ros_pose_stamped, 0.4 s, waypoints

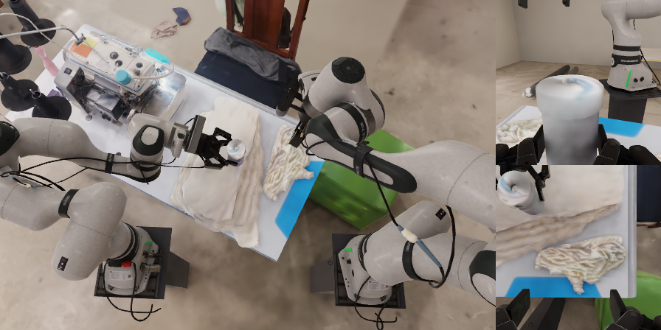R 325 -138 314, 8 16 -98, 90 -43 1, 89. L 297 48 165, -18 -95 -23, -98 19 0, 59. Camera -152 -2 1289, 35 1 -94, 4 -100 0
right_pose: {position: {x: 0.3252, y: -0.1384, z: 0.3138}, orientation: {x: -0.843, y: -0.531, z: -0.077, w: 0.045}}
right_gripper: {position: 0.0888}
left_pose: {position: {x: 0.2969, y: 0.0478, z: 0.1651}, orientation: {x: 0.499, y: -0.607, z: 0.395, w: 0.477}}
left_gripper: {position: 0.0593}

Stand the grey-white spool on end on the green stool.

right_pose: {position: {x: 0.3044, y: -0.0018, z: 0.3169}, orientation: {x: -0.766, y: -0.636, z: -0.068, w: 0.057}}
right_gripper: {position: 0.0890}
left_pose: {position: {x: 0.3024, y: 0.0473, z: 0.1863}, orientation: {x: 0.490, y: -0.585, z: 0.413, w: 0.497}}
left_gripper: {position: 0.0190}
